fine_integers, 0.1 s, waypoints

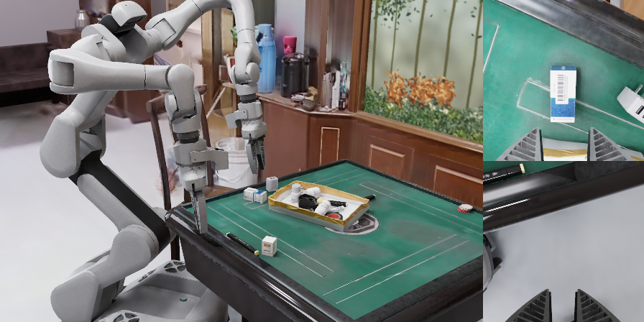R 446 -390 150, 14 -4 -99, 62 -78 11, 22. L 424 146 126, 17 -3 -98, 17 98 0, 43. Camera 1032 -1661 847, -33 88 -34, 94 35 0
44563,-38983,15025,28803,10198,1770,2203,42435,14570,12576,2569,29577,-262,4272

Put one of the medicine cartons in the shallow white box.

44556,-38940,15074,28780,10221,1764,2344,41580,14864,8078,2598,29605,-1572,5154
